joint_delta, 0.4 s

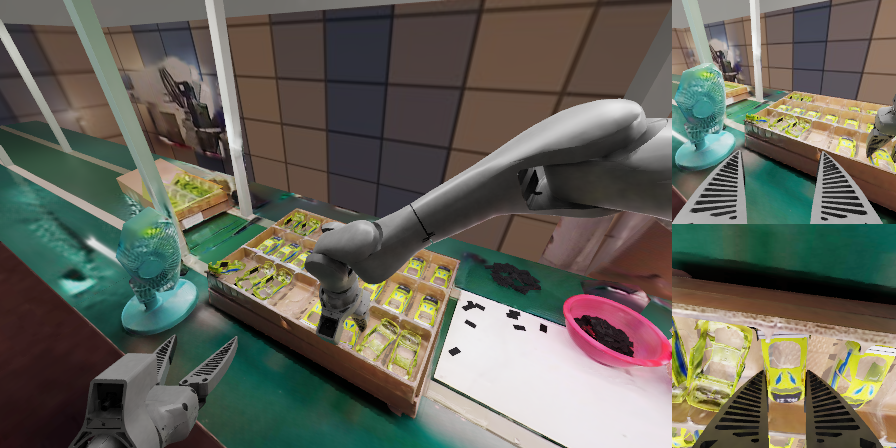R joints 47 -13 -124 -107 -8 -32 63, 494 -12 75, 32 -13 -94, 38 92 0, 49. L joints 129 -3 -9 -163 -4 17 -5, 341 266 223, 93 1 -37, -1 -100 -4, 99. Base. Camera 49 24 670, 84 0 -55, 0 -100 -1

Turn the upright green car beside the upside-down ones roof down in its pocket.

R548503495488548511491495 L485518481532501458475475 B500500500
